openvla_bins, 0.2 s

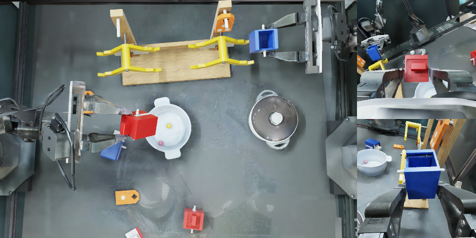R 187 -166 698, -97 5 24, -8 -99 -10, 40. L -105 11 638, 96 7 29, -16 94 30, 40. Camera 857, -1 -12 -99

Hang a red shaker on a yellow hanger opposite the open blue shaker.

128 128 128 128 128 128 0 141 113 121 131 129 114 0
